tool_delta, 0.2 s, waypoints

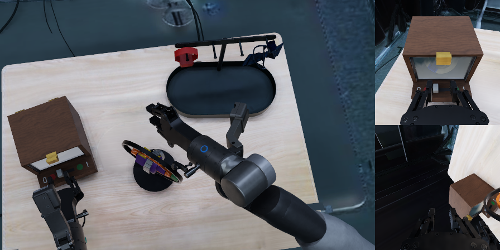R -68 835 285, -65 46 60, 16 86 -49, 25. L -298 1000 184, -34 41 85, 93 2 36, 29. Camera 1121, 0 95 30, 100 0 0

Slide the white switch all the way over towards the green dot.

R500500500500500500501 L483498508500487499496
